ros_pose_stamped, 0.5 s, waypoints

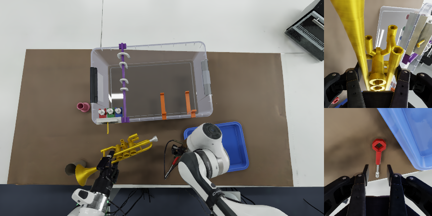R 302 -94 65, -44 25 -87, -47 -88 -1, 36. L 328 213 170, 75 -13 -65, 66 20 72, 57. Camera 460 4 891, 13 -1 -99, 1 -100 1
right_pose: {position: {x: 0.3023, y: -0.0941, z: 0.0646}, orientation: {x: -0.937, y: 0.233, z: 0.249, w: 0.070}}
right_gripper: {position: 0.0364}
left_pose: {position: {x: 0.3282, y: 0.2130, z: 0.1696}, orientation: {x: 0.592, y: 0.689, z: 0.217, w: 0.358}}
left_gripper: {position: 0.0570}

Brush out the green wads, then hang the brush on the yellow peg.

right_pose: {position: {x: 0.3025, y: -0.0950, z: 0.0549}, orientation: {x: -0.932, y: 0.253, z: 0.250, w: 0.066}}
right_gripper: {position: 0.0360}
left_pose: {position: {x: 0.3282, y: 0.2131, z: 0.1697}, orientation: {x: 0.592, y: 0.688, z: 0.217, w: 0.358}}
left_gripper: {position: 0.0161}
